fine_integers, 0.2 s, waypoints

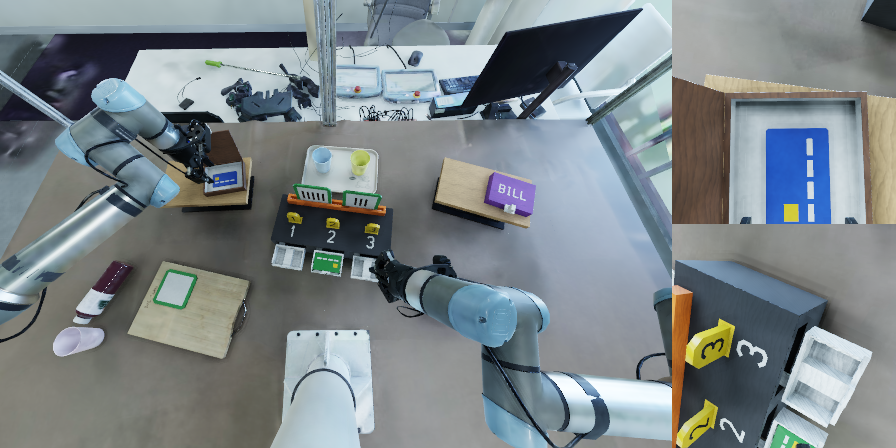R 287 -134 202, 36 35 -87, -90 -14 -42, 0. L 629 392 156, 4 -12 -99, -98 -17 -2, 64. Camera 192 -36 802, 35 0 -94, -1 -100 -1
28721,-13388,20216,-20428,16406,-823,46,62913,39163,15645,23481,-19766,1666,6378

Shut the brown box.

28710,-13379,20224,-20443,16404,-815,0,65330,39976,24671,25256,-21303,3475,2424
